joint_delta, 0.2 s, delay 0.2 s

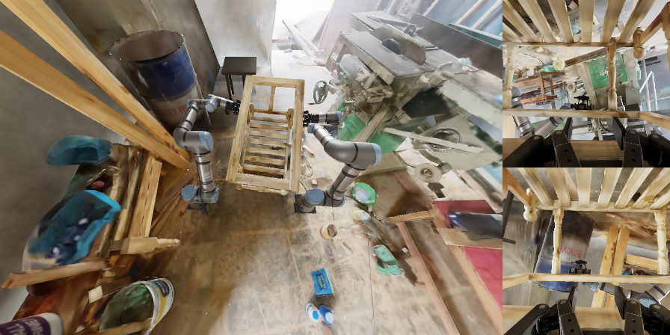R joints -92 -108 -99 -39 166 99, 601 -358 560, 14 97 -22, -97 8 -25, 55. L joints -90 -123 -63 -101 16 -61, 694 68 570, -8 -96 -26, 97 -14 20, 57. Camera -329 -19 1390, 49 2 -87, 3 -100 -1

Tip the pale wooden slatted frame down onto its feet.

R498463532478500493501 L497456553482496494499
